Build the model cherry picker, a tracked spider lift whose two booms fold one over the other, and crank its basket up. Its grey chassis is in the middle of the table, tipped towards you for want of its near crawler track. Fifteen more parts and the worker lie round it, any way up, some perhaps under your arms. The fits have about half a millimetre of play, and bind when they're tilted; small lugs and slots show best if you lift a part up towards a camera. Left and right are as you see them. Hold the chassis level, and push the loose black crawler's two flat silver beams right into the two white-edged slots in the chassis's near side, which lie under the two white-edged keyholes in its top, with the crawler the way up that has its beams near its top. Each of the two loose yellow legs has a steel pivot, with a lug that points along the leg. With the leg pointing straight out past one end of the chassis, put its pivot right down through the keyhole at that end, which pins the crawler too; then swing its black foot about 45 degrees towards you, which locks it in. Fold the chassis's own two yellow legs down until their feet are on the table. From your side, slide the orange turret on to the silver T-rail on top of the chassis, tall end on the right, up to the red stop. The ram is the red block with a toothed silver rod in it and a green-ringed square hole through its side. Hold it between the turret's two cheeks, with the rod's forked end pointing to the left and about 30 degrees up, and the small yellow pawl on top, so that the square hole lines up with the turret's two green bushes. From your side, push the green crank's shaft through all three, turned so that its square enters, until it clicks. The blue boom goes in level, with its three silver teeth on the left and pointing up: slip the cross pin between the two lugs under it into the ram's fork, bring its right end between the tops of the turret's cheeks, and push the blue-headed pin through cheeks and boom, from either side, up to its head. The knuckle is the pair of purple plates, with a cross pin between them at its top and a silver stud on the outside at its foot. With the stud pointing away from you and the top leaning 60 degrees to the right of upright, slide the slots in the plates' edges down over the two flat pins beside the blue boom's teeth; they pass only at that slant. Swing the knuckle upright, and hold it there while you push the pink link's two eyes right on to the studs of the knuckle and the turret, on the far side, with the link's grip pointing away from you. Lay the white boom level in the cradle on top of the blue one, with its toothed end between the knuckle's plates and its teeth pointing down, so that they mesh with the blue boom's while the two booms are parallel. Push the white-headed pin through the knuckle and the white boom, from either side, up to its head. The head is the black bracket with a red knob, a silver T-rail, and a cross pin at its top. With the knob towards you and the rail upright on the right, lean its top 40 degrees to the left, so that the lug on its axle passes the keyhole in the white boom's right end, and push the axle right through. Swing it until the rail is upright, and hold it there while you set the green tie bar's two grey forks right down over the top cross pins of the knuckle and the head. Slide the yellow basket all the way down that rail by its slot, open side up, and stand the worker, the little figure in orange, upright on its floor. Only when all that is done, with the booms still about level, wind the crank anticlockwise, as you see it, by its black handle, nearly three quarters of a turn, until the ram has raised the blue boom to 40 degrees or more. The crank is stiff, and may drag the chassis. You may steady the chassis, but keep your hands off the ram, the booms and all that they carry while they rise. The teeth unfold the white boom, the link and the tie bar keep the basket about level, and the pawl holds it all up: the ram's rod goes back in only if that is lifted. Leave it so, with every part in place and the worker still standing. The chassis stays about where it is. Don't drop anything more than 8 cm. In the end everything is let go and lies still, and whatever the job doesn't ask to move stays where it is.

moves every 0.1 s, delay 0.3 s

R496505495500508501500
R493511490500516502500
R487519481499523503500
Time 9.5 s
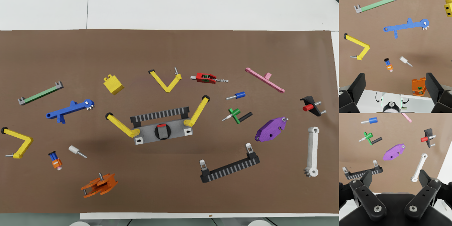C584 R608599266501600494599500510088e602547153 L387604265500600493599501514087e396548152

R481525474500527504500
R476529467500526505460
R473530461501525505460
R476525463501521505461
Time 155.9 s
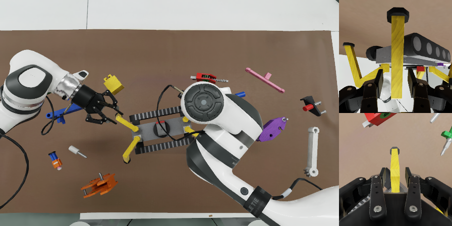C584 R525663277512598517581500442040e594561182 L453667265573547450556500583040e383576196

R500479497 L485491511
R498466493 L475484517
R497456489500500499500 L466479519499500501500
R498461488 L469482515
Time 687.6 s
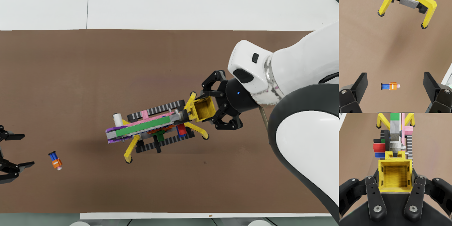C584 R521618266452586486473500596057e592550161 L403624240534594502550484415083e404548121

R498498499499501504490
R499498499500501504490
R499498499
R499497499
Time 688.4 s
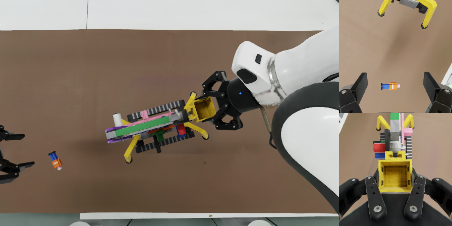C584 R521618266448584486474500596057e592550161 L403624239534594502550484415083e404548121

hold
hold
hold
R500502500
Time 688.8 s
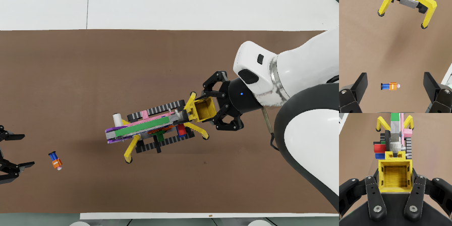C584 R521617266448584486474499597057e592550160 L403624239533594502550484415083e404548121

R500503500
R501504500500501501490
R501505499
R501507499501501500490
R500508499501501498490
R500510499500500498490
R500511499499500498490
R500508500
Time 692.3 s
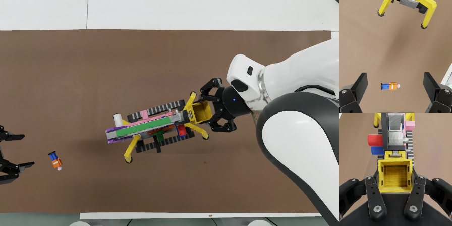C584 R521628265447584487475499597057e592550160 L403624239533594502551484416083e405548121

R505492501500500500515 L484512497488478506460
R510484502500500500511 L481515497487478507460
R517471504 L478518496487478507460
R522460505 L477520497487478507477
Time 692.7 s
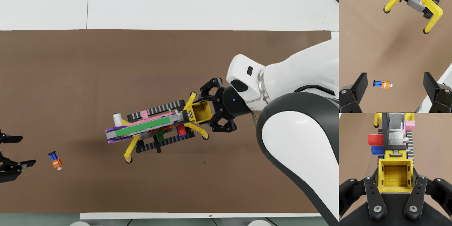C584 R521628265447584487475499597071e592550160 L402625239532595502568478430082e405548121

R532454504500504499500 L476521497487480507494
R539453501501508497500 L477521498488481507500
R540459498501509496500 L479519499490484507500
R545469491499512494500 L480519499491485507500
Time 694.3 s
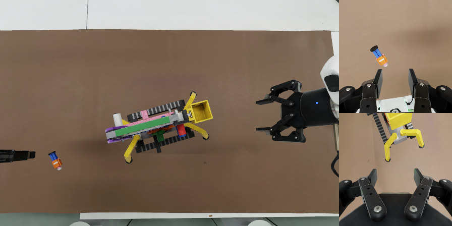C584 R563620260456590496514511598071e602545144 L386644234520598491598480505042e407547130

R547508479494521489500 L481535497492482509500
R536504483496516491500 L484528498494487508500
R523498487499511494500 L486532497493486508500
R513493491501507496500 L487533497493484508500
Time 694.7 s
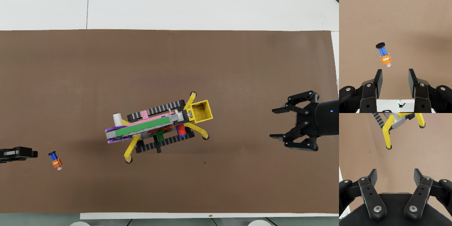C584 R575625255462592496531517593071e604545139 L383652232517598488596487525042e406547132

R510492493501505496500 L488528498494488507500
R509491494501504496500 L491529498496492506500
R509491495501503496500 L492527499497496505500
R506491495501503497500 L493526499497498504500
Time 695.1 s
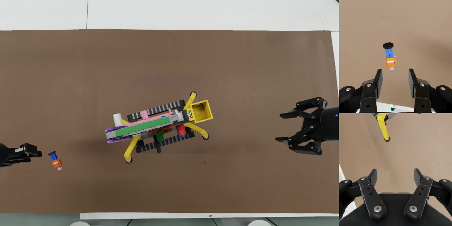C584 R579626253464593496538519591071e604545137 L381660231514598485591493541042e406547135

R504494495 L493523498497499504500
R502497496 L493520499498500503500
R500500498 L493518500498500503500
L493516500498500503500
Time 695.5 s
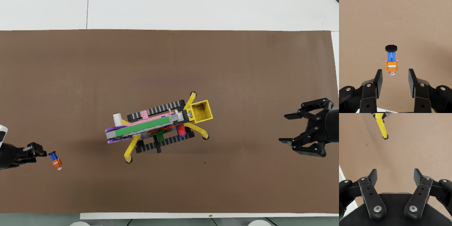C584 R581624253467594498541516590071e604545135 L381666229513598485589496546042e405547138

R499502502 L493516501498501503500
R500502502 L493516501498501503500
R500501503 L493515501498501503500
R500501503 L494512501498501503500
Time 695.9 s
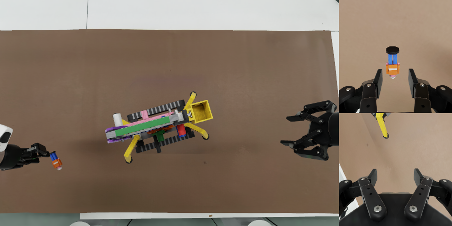C584 R581624251467594498541516590071e605545133 L381670229513598485588496548042e404547139

R500501503 L494509502498502503500
R500501503 L493507503498502503500
R500501503 L493506503498502503500
R500501503 L493506503498502502500
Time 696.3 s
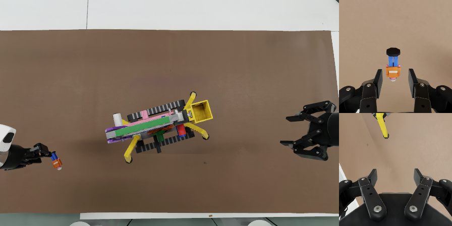C584 R581624251467594498541516590071e605545133 L381672228512598484587497549042e404547140

R500501503 L493506503498502502500
R500501503 L495505503
R500500503 L497503504
R500500503 L498501504
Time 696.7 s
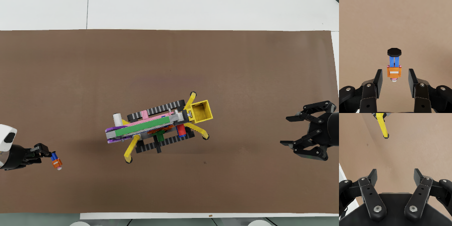C584 R581624251467594498541516590071e605545133 L380672228511598484588499548042e403547141

R500499502 L499499504
R500498502 L500498502
R500498501 L500498500
L501498498
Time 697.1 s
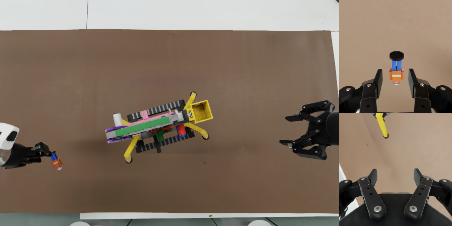C584 R581625252467594498541517590071e604545134 L379674229510598482588500547042e402547142

L501499498
L501499498
L501499498
L501499498
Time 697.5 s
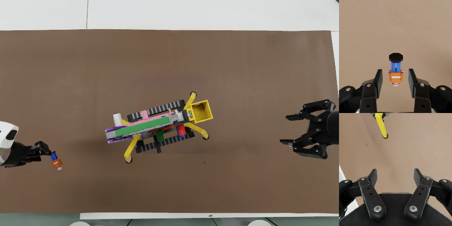C584 R581624252467594498541516590071e604545134 L379674229510598482588499547042e402547143

L501499498
L501499498
L501499498
L501499498
L501499498
L500499498
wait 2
L501508498
L502515496
L502520495
L502523497
L501523500
L501522502
L501521503
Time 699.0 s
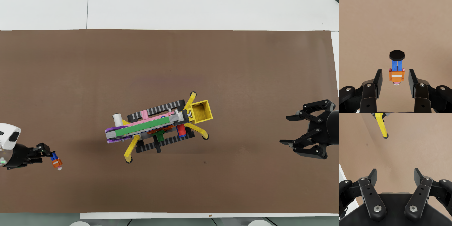C584 R581624252467594498541516590071e604545134 L380676227510598481588500547042e402547143

L501520503
L501519503
L501519503
L501516503
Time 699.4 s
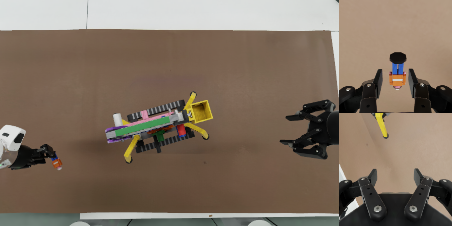C584 R581624252467594498541516590071e604545134 L380680226510598481588500547042e401547145

L500513503
L500510504
L500509504
L500508504
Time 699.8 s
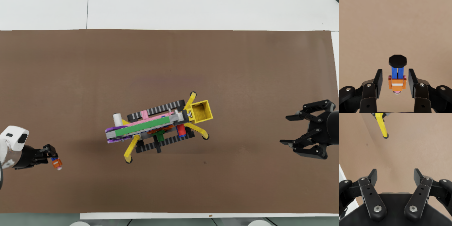C584 R581624252467594498541516590071e604545134 L380682226510598481588500547042e400547146

L500508504
L500508503
L501506502
L501503501
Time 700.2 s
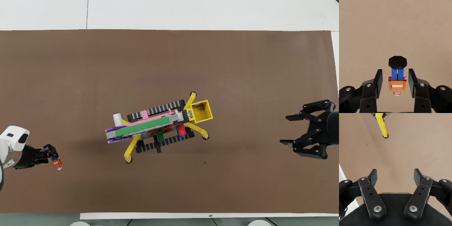C584 R581624252467594498541516590071e604545134 L380683226510598482588500547042e400547147

hold
hold
L499498501
L499498501
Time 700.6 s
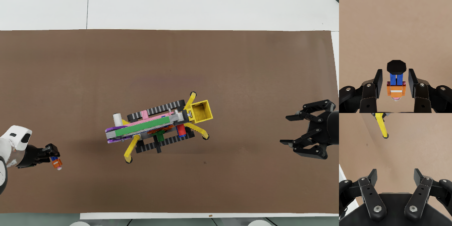C584 R581624252467594498541516590071e604545134 L381685227510598482588500547042e399547148

L499498501
L499498500
L499498500
L499498500
L499498500
L499498500
L499498500
hold
L500499500500500500460
L500499500500500500460
L500499499500500500460
L500499499500500500475
L500499499500500500482
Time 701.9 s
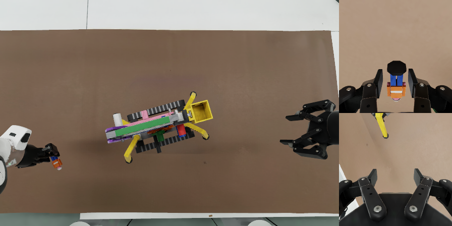C584 R581624252467594498541516590071e604545134 L380685227510598483588499548024e399547148

L500499499500500500482
L500499499500500500482
hold
hold
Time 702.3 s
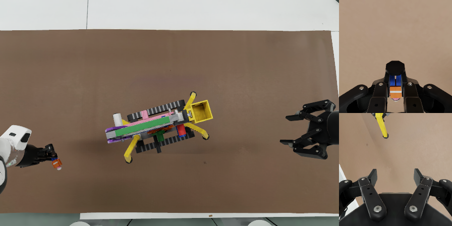C584 R581624252467594498541516590071e604545134 L380684227510598483588499548018e399547148

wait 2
L501497499
L501495499
L501487498
L501481498
L501470499
L502463500
L502471500
L503481500
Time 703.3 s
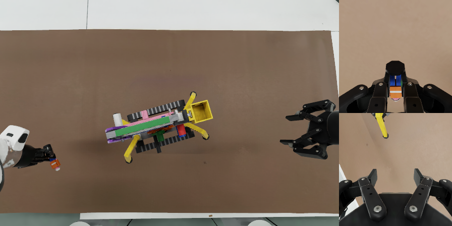C584 R581624252467594498541516590071e604545134 L380681227509598482588500548018e401547145

L504493500
L504499500
L504502500
L504502500
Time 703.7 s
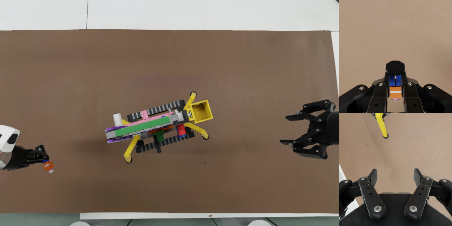C584 R581624252467594498541516590071e604545134 L379673227508598483588501547018e404547140

L504502501
L504502502
L503502502
L502502502
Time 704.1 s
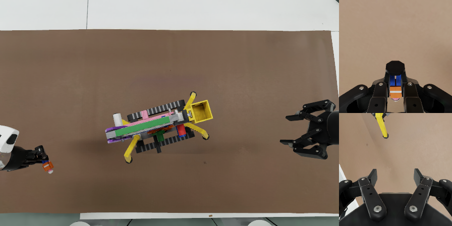C584 R581624252467594498541516590071e604545134 L380673226508598483588501548018e404547139

L501502502
L500502502
L500502502
L500501502
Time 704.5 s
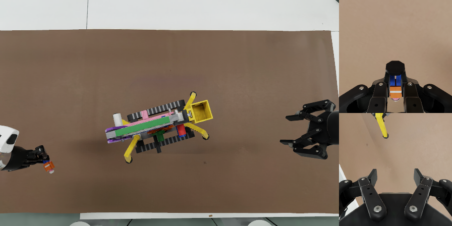C584 R581624252467594498541516590071e604545134 L380673226510598483588500548018e404547140

L499500502
L499499502
hold
hold
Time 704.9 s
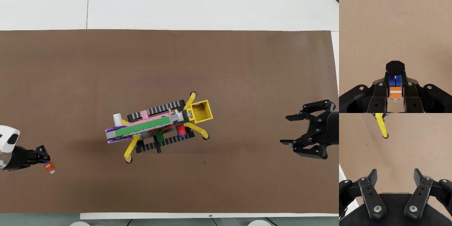C584 R581624252467594498541516590071e604545134 L381673227510598482588499548018e404547140

hold
hold
hold
R495497498496506504500 L509496498499493497490
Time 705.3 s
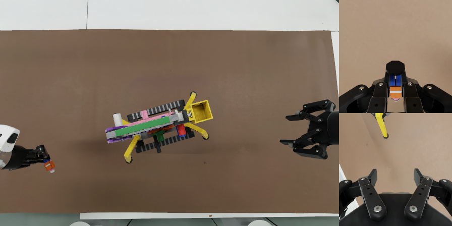C584 R581624252467594498541516590071e604545134 L381673227510598483588499548018e403547140

R491493496492513507500 L519491497497486494490
R485489494488518508500 L530485495495480492490
R481486494486520508500 L537479494494477492490
R484489496488516506500 L531481495495482495490
R482489497489515505460 L533479493495484497490
R481489496489515505460 L537477491495484497490
